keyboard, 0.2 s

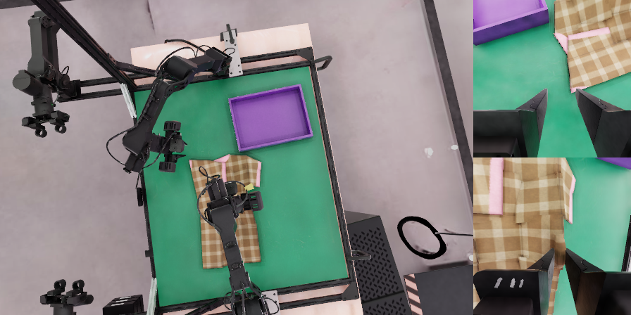R 15 1120 -15, 39 89 23, 90 -42 13, 12. L -210 1114 165, 53 85 -3, -10 3 -99, 36. Camera 1214, -1 99 12, 100 1 0

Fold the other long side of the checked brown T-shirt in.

R> a27 r10 s3 i1 l6 x12
